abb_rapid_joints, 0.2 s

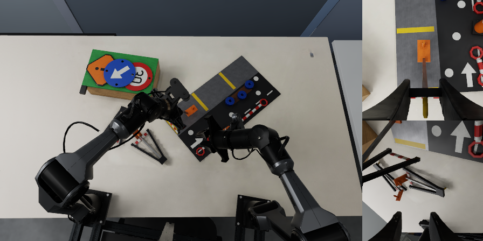R joints 22 77 -50 44 58 48, 232 -87 179, 18 66 -73, -73 -41 -54, 28. L joints -33 103 -83 -10 48 16, 333 -1 181, 31 -38 -87, -78 -63 0, 32. Camera 43 -14 970, 30 0 -95, 4 -100 1
T_ROB_R: MoveAbsJ [22.1,76.6,-49.7,43.7,57.9,47.6], vmax, fine, tool0;
T_ROB_R: g_MoveTo 27.9;
T_ROB_L: MoveAbsJ [-33.2,103.4,-82.9,-9.6,47.9,16.1], vmax, fine, tool0;
T_ROB_L: g_MoveTo 31.7;

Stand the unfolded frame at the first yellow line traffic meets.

T_ROB_R: MoveAbsJ [19.7,74.2,-48.2,41.2,56.0,41.5], vmax, fine, tool0;
T_ROB_R: g_MoveTo 27.8;
T_ROB_L: MoveAbsJ [-32.5,107.8,-83.5,-8.1,45.8,14.0], vmax, fine, tool0;
T_ROB_L: g_MoveTo 0.0;
